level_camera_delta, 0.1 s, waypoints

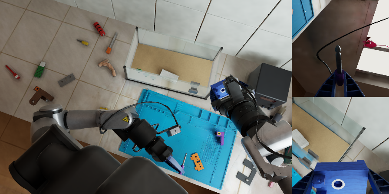R 277 840 272, -14 65 75, 90 -23 37, 78. L 121 922 -15, 71 18 -68, 24 -97 -1, 11. Camera 1055, 0 96 27, 100 0 0

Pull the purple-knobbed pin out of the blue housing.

R502472519519486486459 L500500500500499501489
